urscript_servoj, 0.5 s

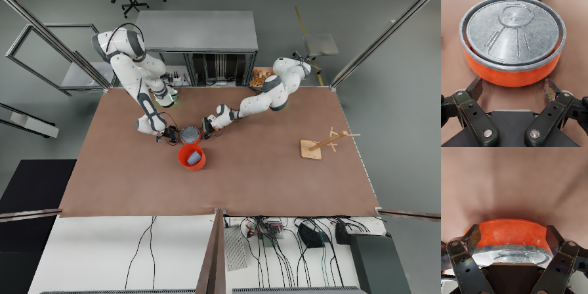R joints 15 18 -3 -144 66 141 32, 382 -350 27, -14 55 -82, -98 -20 3, 83. L joints -21 71 -53 -101 -27 203 81, 357 -169 22, 11 -75 -65, -98 -18 3, 84. Camera 856 24 1067, -34 -1 -94, 0 100 -1
servoj([0.2584, 0.3057, -0.0610, -2.5179, 1.1515, 2.4567, 0.5536]) # right
rq_move(1) # right
servoj([-0.3659, 1.2439, -0.9283, -1.7637, -0.4755, 3.5379, 1.4224]) # left
rq_move(0) # left

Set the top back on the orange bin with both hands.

servoj([0.2548, 0.3257, -0.0500, -2.4997, 1.2171, 2.4767, 0.4999]) # right
rq_move(0) # right
servoj([-0.3778, 1.2541, -0.9236, -1.7401, -0.4745, 3.5356, 1.4176]) # left
